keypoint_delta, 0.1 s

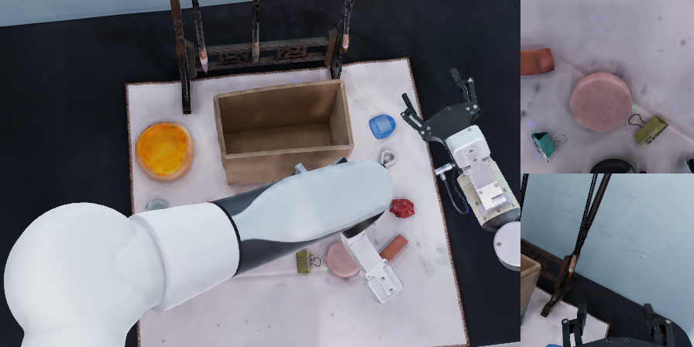R 254 853 445, -35 3 94, 86 -38 33, 69. L 57 980 299, -17 96 21, -77 0 -64, 69. Camera 999, 0 94 35, 100 0 0

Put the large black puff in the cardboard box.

L500500500532500527468500473
